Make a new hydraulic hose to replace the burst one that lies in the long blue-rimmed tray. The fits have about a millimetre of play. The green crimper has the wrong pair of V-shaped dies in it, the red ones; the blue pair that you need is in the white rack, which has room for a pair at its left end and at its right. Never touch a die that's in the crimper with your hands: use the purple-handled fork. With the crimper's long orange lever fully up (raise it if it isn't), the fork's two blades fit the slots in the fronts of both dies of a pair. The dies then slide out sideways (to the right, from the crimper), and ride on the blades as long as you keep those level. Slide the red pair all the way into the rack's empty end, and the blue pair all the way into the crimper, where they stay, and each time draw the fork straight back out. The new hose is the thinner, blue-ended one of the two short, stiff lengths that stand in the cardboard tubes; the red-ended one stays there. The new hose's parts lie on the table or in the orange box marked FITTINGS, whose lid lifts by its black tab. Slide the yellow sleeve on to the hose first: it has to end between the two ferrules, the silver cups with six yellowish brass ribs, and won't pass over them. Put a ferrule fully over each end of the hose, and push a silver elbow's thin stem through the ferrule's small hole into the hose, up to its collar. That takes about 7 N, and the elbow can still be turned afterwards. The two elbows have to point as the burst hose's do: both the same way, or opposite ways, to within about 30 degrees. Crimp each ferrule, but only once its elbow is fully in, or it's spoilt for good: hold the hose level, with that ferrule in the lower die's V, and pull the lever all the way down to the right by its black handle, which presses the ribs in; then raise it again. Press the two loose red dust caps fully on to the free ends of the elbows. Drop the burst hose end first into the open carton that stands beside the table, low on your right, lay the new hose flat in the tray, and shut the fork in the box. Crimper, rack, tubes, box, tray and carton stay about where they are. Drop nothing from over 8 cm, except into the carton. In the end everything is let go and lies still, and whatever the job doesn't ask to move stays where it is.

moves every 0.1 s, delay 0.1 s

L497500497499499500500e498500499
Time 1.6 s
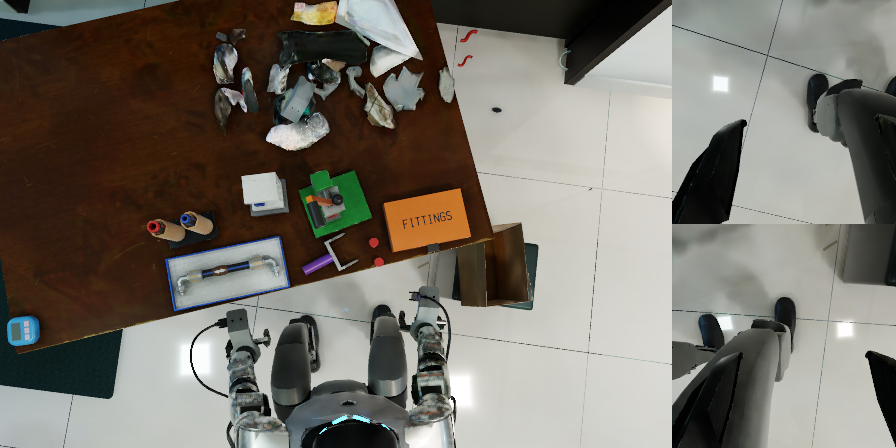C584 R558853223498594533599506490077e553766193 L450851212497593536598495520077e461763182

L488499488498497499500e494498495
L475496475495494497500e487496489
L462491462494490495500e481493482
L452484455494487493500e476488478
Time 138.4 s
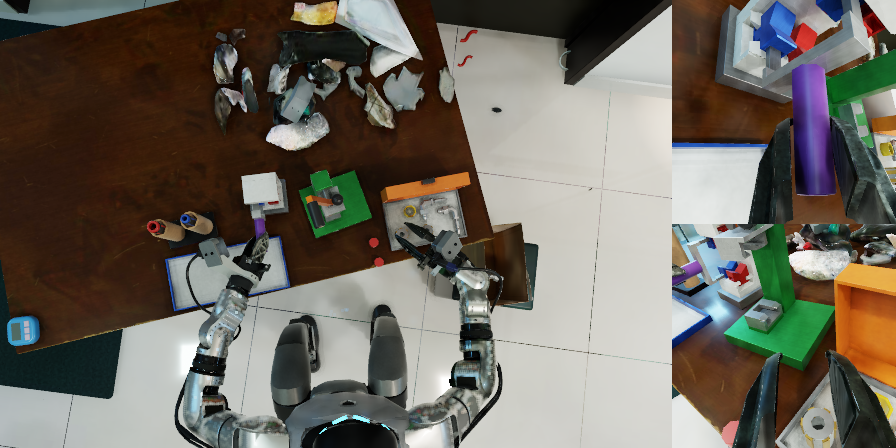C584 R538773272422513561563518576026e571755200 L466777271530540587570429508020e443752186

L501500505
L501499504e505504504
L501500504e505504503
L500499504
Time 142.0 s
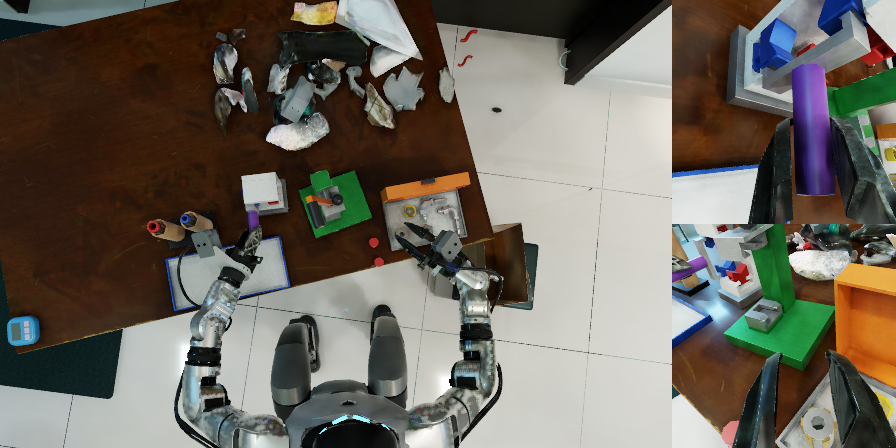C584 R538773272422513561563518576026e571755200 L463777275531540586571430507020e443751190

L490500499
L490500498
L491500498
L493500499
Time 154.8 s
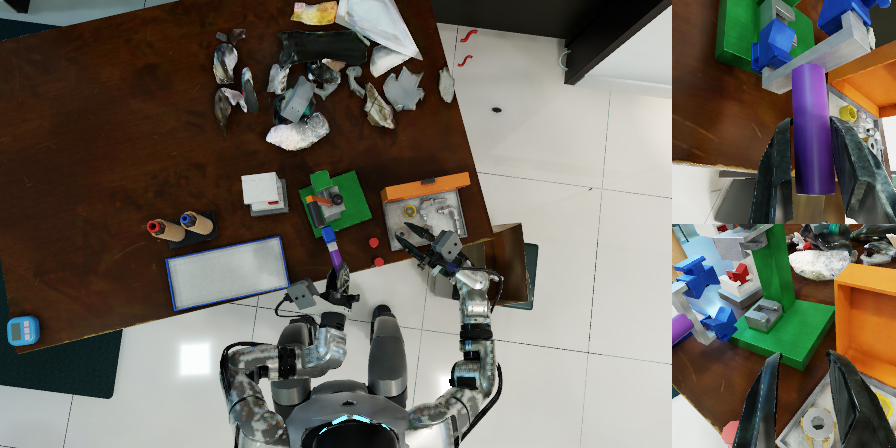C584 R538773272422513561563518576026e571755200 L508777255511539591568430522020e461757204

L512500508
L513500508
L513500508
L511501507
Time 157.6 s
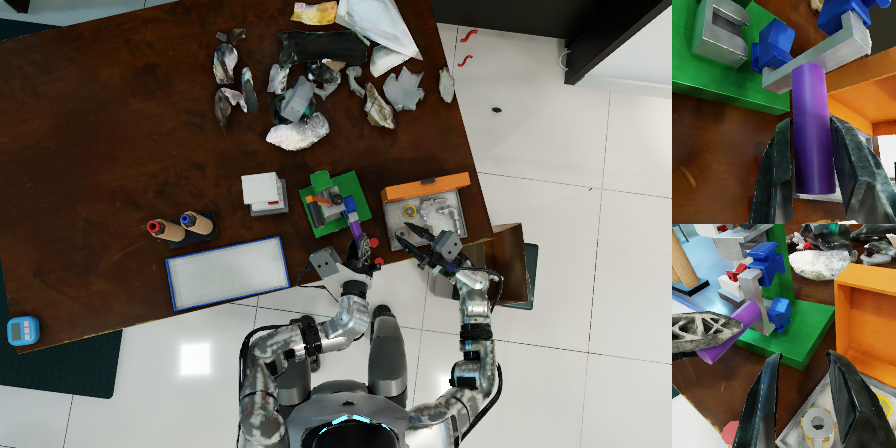C584 R538773272422513561563518576026e571755200 L518777270510541591568430523020e473755211

L499497507
L499497507
L499497506
L498498506
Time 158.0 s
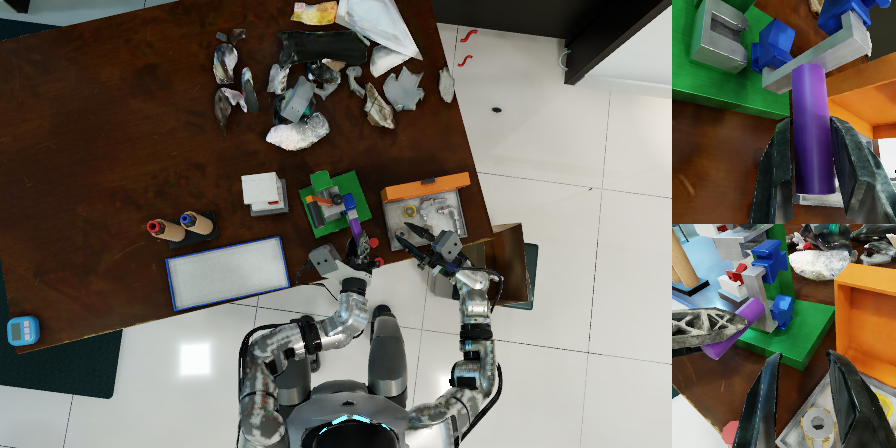C584 R538773272422513561563518576026e571755200 L517777272510541591568430523020e473754211

L498497506
L499497505
L500497504
L501497503
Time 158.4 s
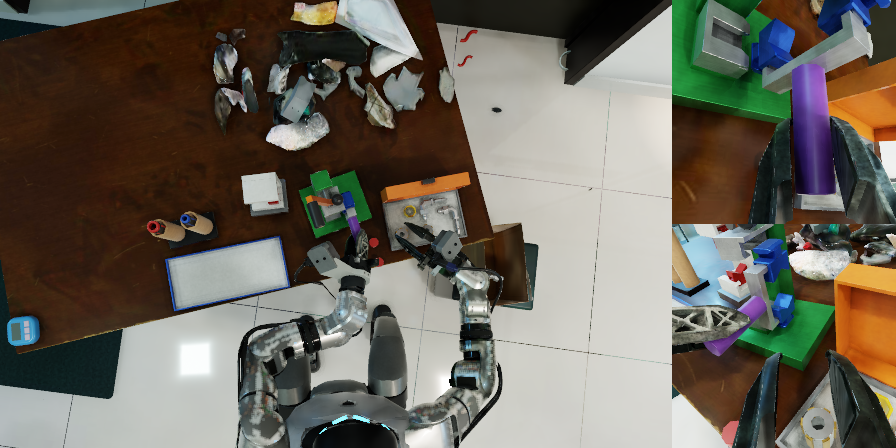C584 R538773272422513561563518576027e571755200 L517777272510541591568431523020e473754211

L501497503
L501497503
L501497502
L501497502
L501496502
L501496502
L501497502
L501497502
L501497502
L501497502
L501496502
L501497502
L500498502
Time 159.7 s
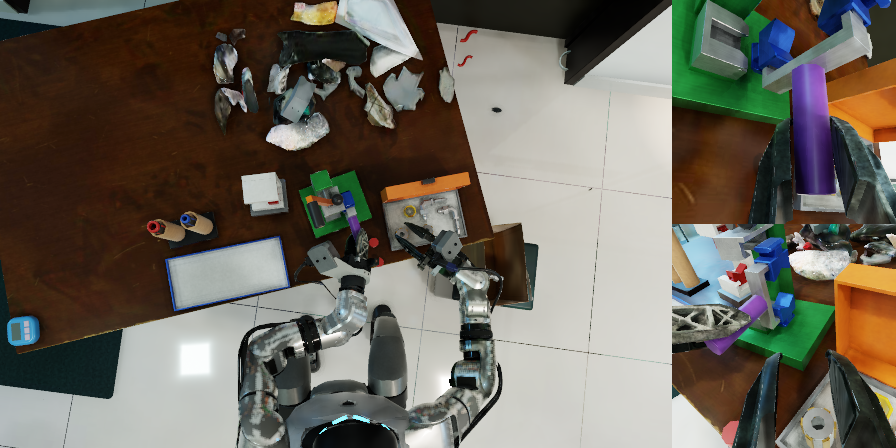C584 R538773272422513561563518576027e571755200 L517777273510540591568431523020e473754212

L500498502
L500498502
L500498502
L500498502
L500498501
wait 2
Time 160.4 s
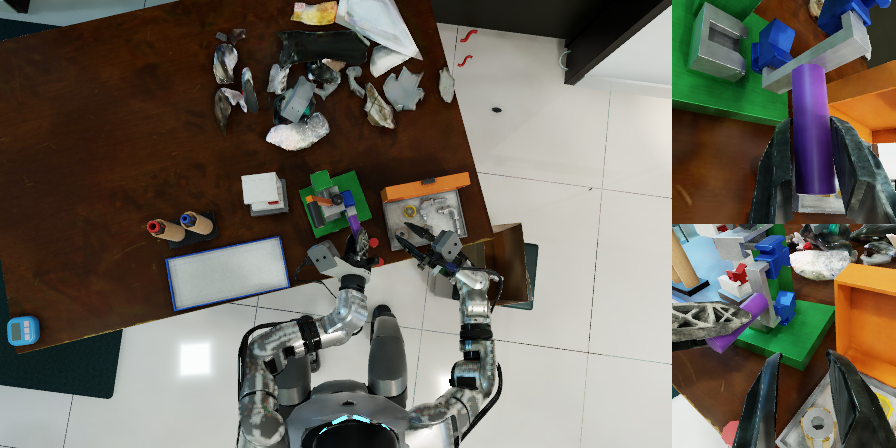C584 R538773272422513561563518576027e571755200 L517777273510540591568430523020e473754212

hold
L499500500
L499501499
L498502498
L497502497
L494502495499500499490
L493502495
L496501495
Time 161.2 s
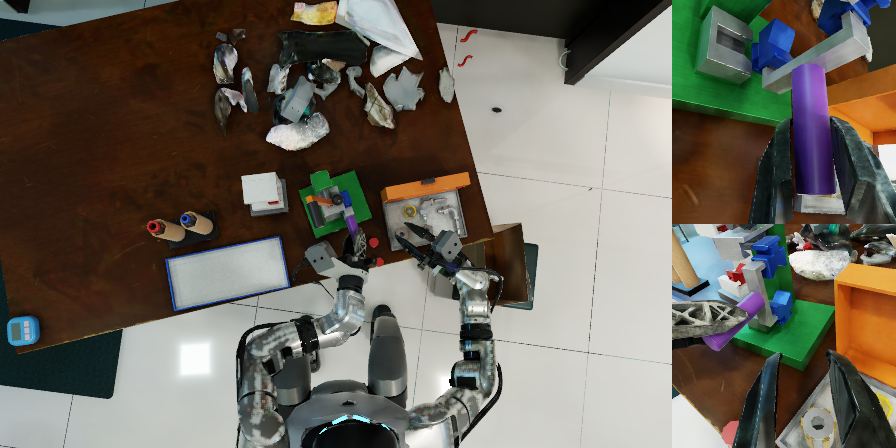C584 R538773272422513561563518576027e571755200 L515777272511541591567430524020e471754211

L497501495
L496502495
L496502494
L496501495
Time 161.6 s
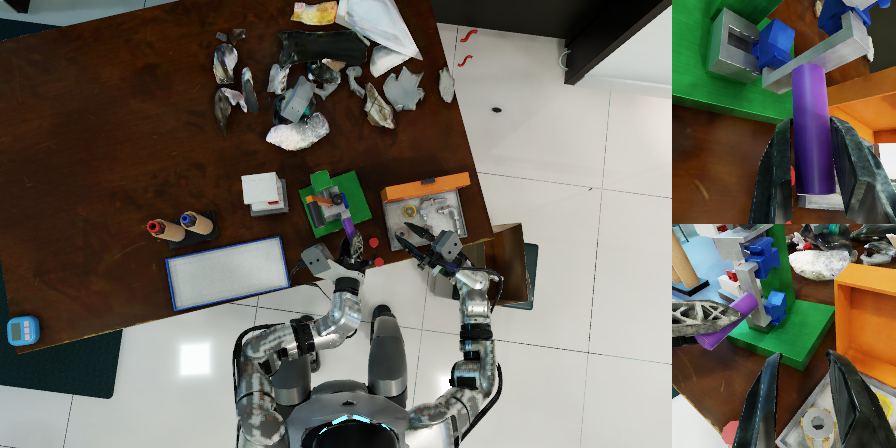C584 R538773272422513561563518576027e571755200 L514777271511541591567429524020e469754211

L495501496
L496501496
L496500497
L495500497501499500490
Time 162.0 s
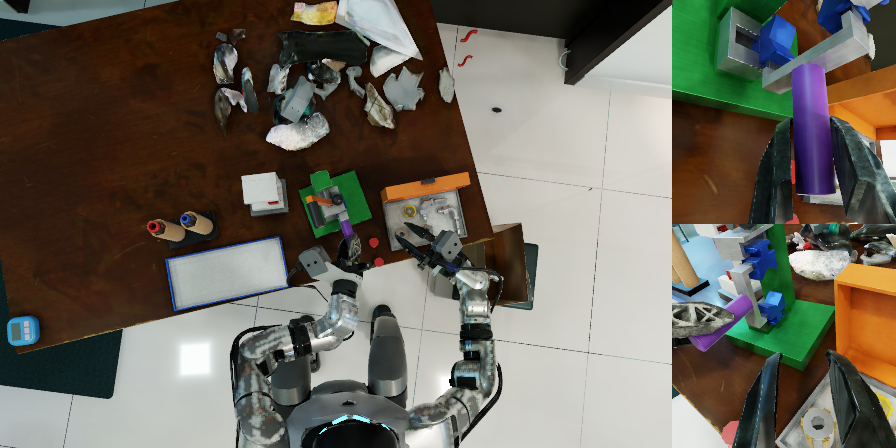C584 R538773272422513561563518576027e571755200 L513777270511541590567430524020e468754210

L495500498
L496500498
L496500498
L496500497
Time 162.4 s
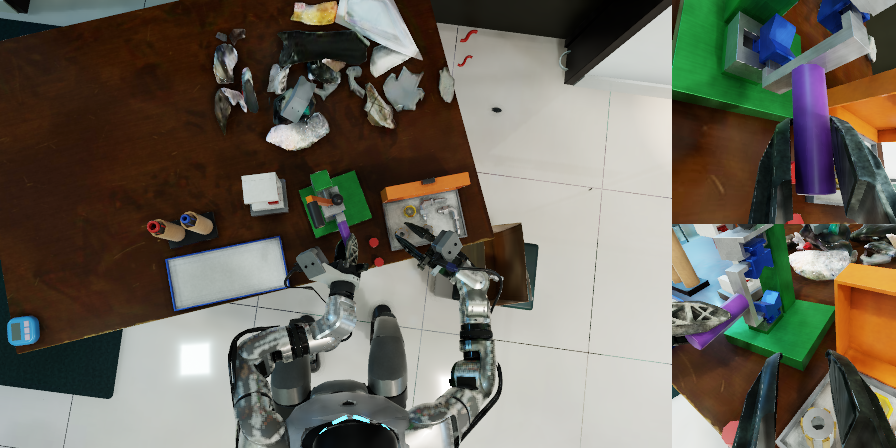C584 R538773272422513561563518576027e571755200 L511777270510541591567430524020e467754210

L497500498
L497500498
L497500498
L496500498
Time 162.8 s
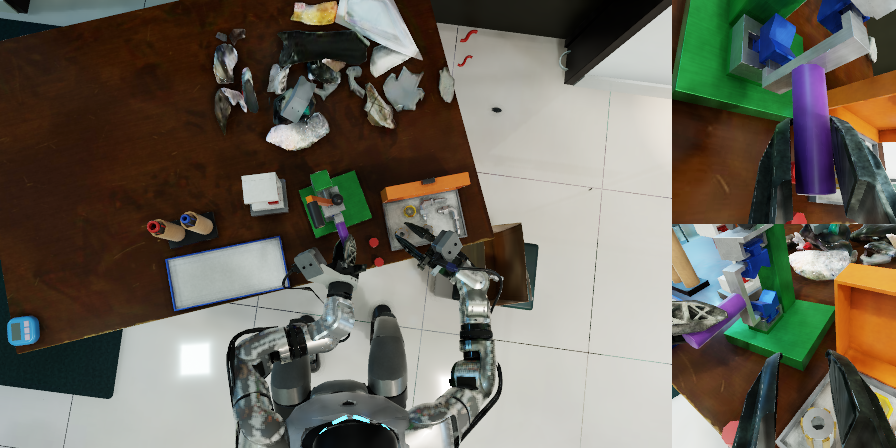C584 R538773272422513561563518576027e571755200 L510777269510541591567430524020e466754210

L496500498
L496500498
L497500498
L498500498
